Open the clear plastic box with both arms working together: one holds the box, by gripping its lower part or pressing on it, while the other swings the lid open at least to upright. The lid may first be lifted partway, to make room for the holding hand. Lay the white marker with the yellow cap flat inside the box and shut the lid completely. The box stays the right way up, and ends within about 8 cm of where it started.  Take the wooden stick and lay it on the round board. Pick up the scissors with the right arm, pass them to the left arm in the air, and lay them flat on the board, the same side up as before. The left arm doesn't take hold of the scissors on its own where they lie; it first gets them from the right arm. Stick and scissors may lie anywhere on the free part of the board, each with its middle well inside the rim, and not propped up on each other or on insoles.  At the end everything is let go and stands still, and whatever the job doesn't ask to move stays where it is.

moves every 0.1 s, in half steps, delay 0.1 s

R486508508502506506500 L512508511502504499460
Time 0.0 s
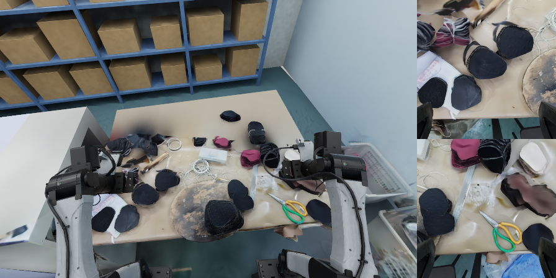C549 R577646343499587548600498506098 L414647331496589546600501506098

R473516517506512513500 L523518522503508497460
R450524530510522522500 L539530538506514498460
R435524534514528530500 L549536545506516498460
R452514520510524525500 L539526530503510497460
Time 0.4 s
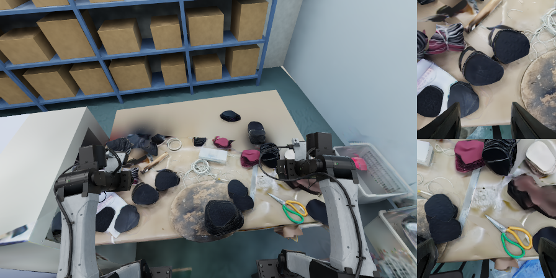C549 R570651348494586551600506501098 L419651337500587549600501499028

R454514519510528528500 L539526530503510495472
R444516530514532533500 L543532540506512495489
R454512519510526525500 L535528531502510496500
R454518519507528528500 L541532531502512496500
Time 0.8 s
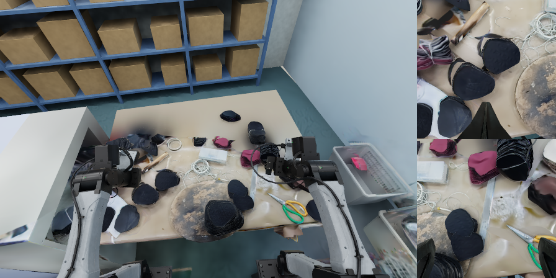C549 R562656352488582556597522488098 L425656344504586551600500492000

R449518529513532528500 L547532542506514495500
R459512520510526522500 L539528530503512495500
R459516520509530527500 L542534530501514494500
R453514530513534528500 L550534540505516493500
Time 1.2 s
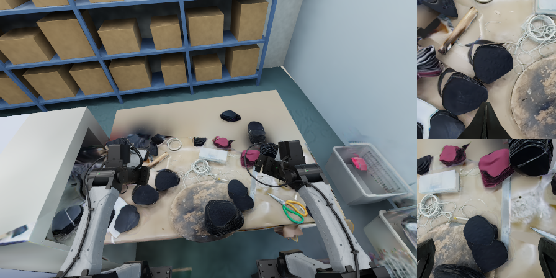C549 R554660357485577562591536478098 L431661350508583554599500485000

R461510521509526524500 L543528532502514493500
R461518521507530525500 L547534529499514493500
R454522532513532528500 L553532540505516493500
R462520523508526522500 L545528530503514495500
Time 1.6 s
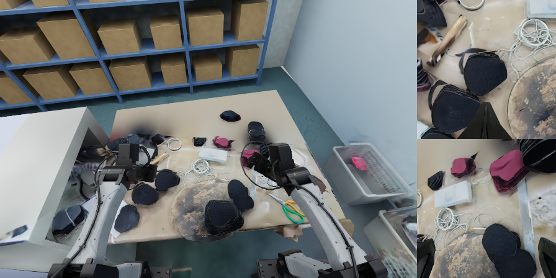C549 R546663361482571568583548472098 L437665356512582556598500479000

R462528523504530525500 L547536529501516494500
R454526535508534529500 L551534538503518495500
R463524524505526522500 L544528529502516493500
R463532524503530523500 L547536529501518494500
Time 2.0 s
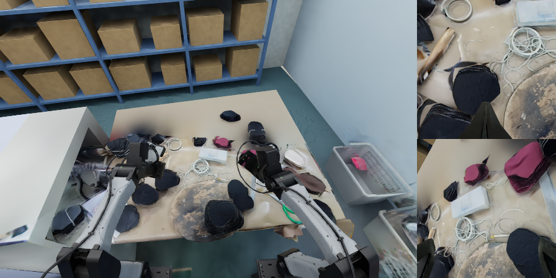C549 R538668365481567572572559464098 L443671362517581556596499473000

R455526534509532527500 L553534537503520495500
R464522526506526521500 L547528529502518496500
R464532526503530523500 L548536528502520496500
R456528535510534528500 L553532537506522495500
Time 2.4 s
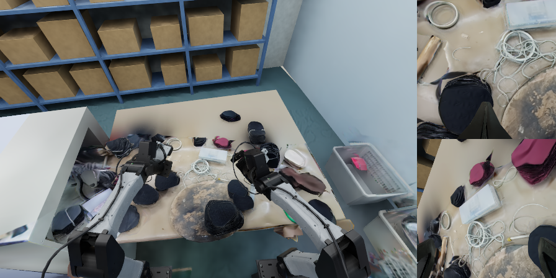C549 R532672370482561577559569459098 L448675368522579557594498467000

R463524524508526522500 L547528526505518496500
R465534523505530522500 L548538525500520497500
R457526532511534527500 L554534536505522496500
R464522526509526521500 L547528529502520496500
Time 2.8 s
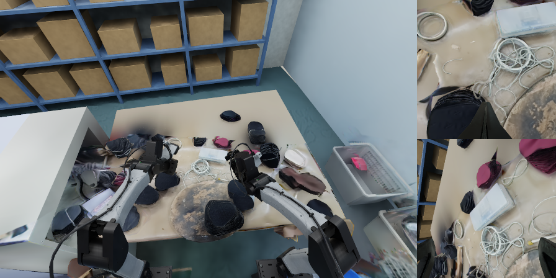C549 R522677376484554582541580456098 L456682375528578557591498458000

R466530525505530522500 L549526532505520496500
R459526533510534528500 L554516544511522494500
R463520527509526521500 L549508538509520495500
R462518533510528522500 L550510537506520495500
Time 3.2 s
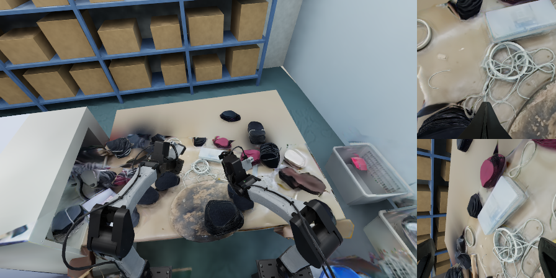C549 R516685378488553584529583452098 L461689379532577555588498452000

R457506545515530529500 L553500547513520494500
R453504543516528526500 L553494547515520493500
R457514545513524523500 L551502541511520494500
R459514554515524522500 L551502541511520494500
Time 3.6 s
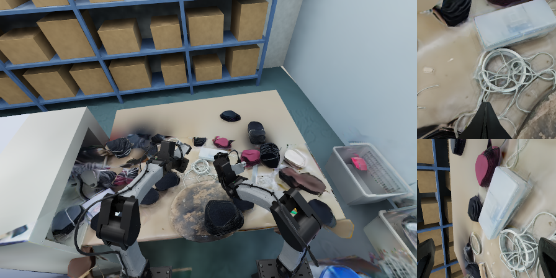C549 R509692385493548588512588454098 L467694385537575555584498446000

R460518558513522520500 L552500545512520496500
R469512541510516515500 L543494532509516495500
R478506536510510510500 L539492530509514495500
R480498536511508507500 L537488530511514494500
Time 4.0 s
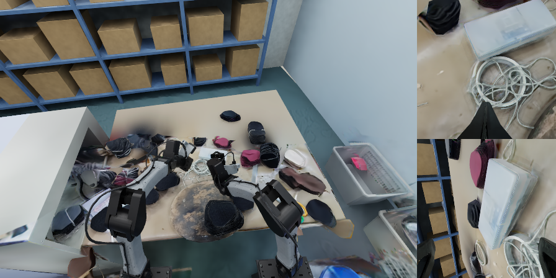C549 R506698390496546589505589454098 L471697388540575553581498442000

R482502538509506505500 L535488531511514494500
R488504533508504504500 L533490525509514495500
R491498530508504504500 L532486523509512495500
R491494530507504502500 L530484522509512495500
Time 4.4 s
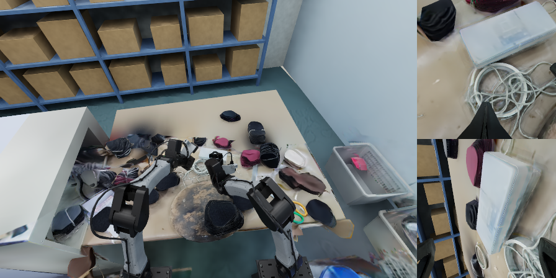C549 R504702393496545589503589455098 L473699391542573553579499439000

R490490529507502502500 L529484520509510495500
R490490529508502504500 L526484520509510495500
R493492529508502504500 L526484520509510495500
R493494529507502502500 L526484520509510495500
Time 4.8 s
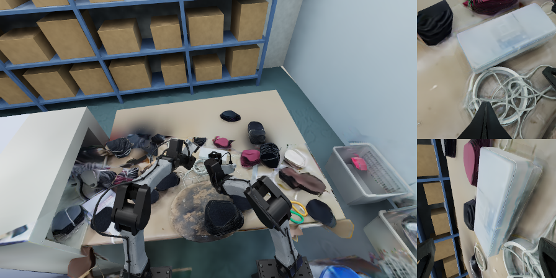C549 R503704395495545589503589455098 L474700392543573553579499438000

R494490525507502502500 L527482517506510495500
R495484522507502502500 L524482514506508495500
R496482521507502502500 L520480512506508495500
R496480521507502502500 L520482509506508495500
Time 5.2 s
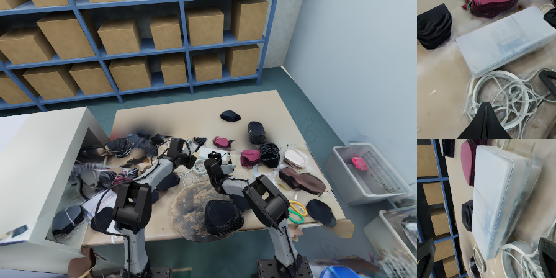C549 R502705395496545589503589455098 L475700393544572553578499437000

R496482521507502502500 L519482511506508495500
R498482520507502502500 L519482511506506498500
R498488514 L515484509506506498500
R501492507 L511490504
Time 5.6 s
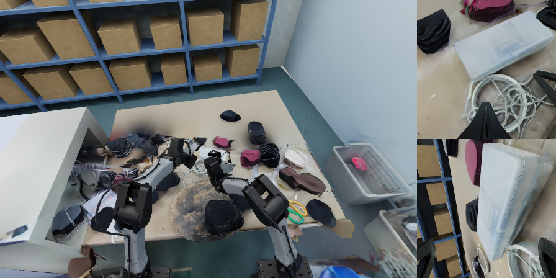C549 R502703397495543590501590457098 L477698394546571554577500436000

R501496504 L504496502
hold
hold
hold
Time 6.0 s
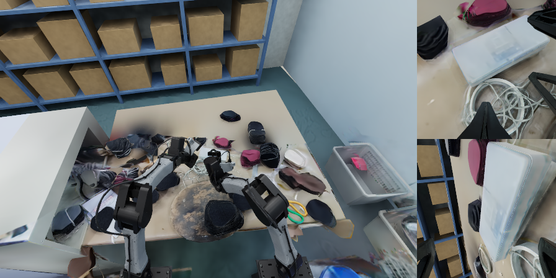C549 R502703398495542590502591458098 L478697394547570554576500435000

hold
R498508514
R496518527500498500500
R498524532
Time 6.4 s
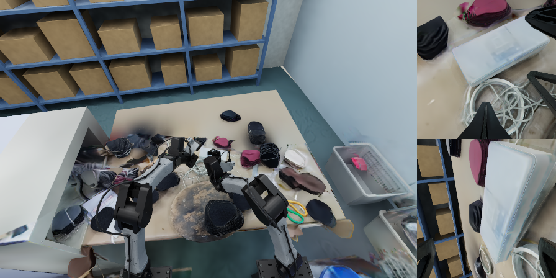C549 R502704401496542591502591458098 L478697394547570554576500435000

R502526532
R499514527
R496506524
R494498515
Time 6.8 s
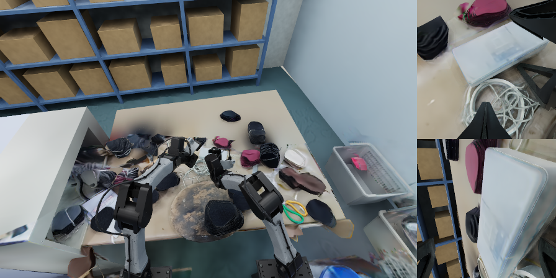C549 R503706405497541591502591459098 L478697395547570554576500435000

R493498508
R493494503
R494490502
R494486502
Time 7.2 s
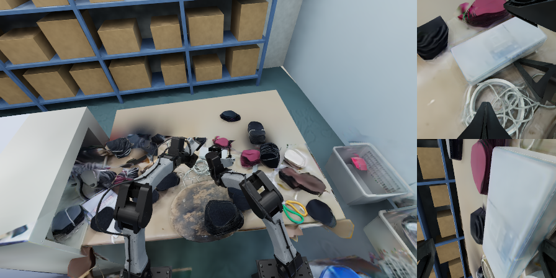C549 R503705407497541591502591459098 L478697395547570554576500435000

R496478501
R496470501
R494462502
R495456504
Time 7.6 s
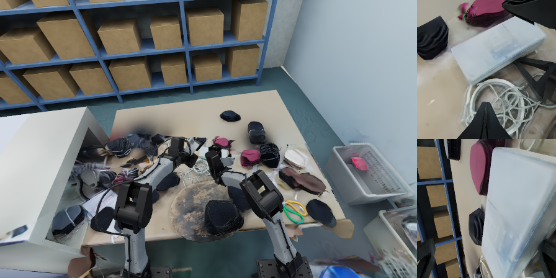C549 R503705407497543590503590457098 L478697395547570554576500435000

R495448504
R495446504504496505500
R494442502504496505500
R493442501505496506500
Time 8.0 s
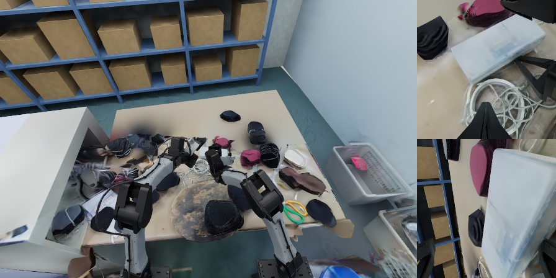C549 R504705408498545589504589455098 L478697395547570554576500435000

R493444501507496505500
R493446501508496507500
R494446499506498508500
R494446499506498508500
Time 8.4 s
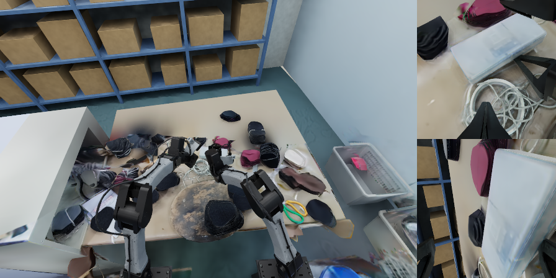C549 R504704408498545589505589455098 L478697395547570554576500435000

R493446501506498508500
R494454499505498506500
R494474499
R496494498
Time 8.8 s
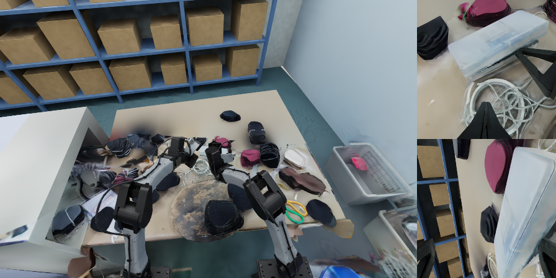C549 R503697409496541591502591459098 L478697395547570554576500435000

R497508497
R497508497
R499508498
R499508498
R499506498
R499506498
R499506498
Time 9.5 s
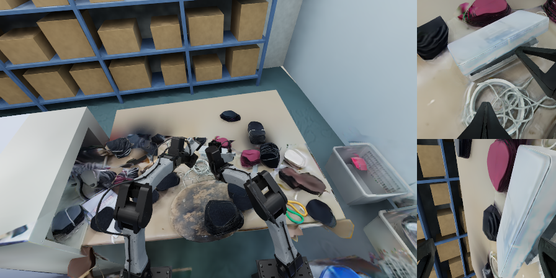C549 R503697408495542591502591458098 L478697395547570554576500435000

R500506500
R500506500
R500504500
R500504500
R500504500
R502504499
R502504499
R500504500
R500504500
R500510497 L501502502
R499514496 L503506503
R500518497 L504510505
R502522499 L505512503499498498500
R506520498 L505514503
R509520498 L507514502
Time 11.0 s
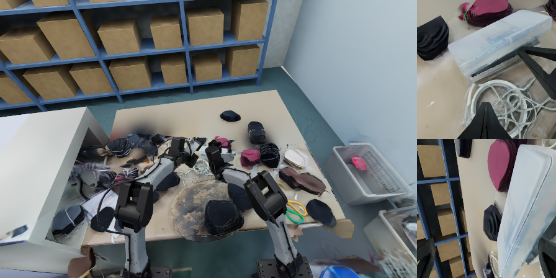C549 R503696409495541591502591459098 L478699396547570555576500435000

R512522506 L507516502
R514522512 L507516502497496500500
R513522520 L507516502
R513520526 L507514502
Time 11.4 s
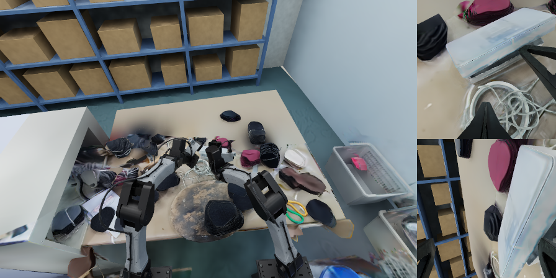C549 R504697409495542591501591458098 L479701396546570555576500436000

R507516518 L507516502
R502512506 L504518502
R501506504 L507516502497496500500
R501500507 L507516502
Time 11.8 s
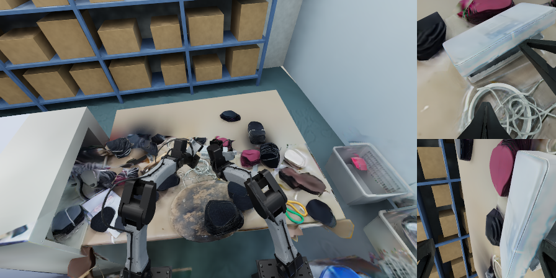C549 R504697411495542591501591458098 L480703397546570555577500436000

R502494512 L507514502
R503490513 L505514503
R504490515 L505514503
R505490516 L507514505499496498500
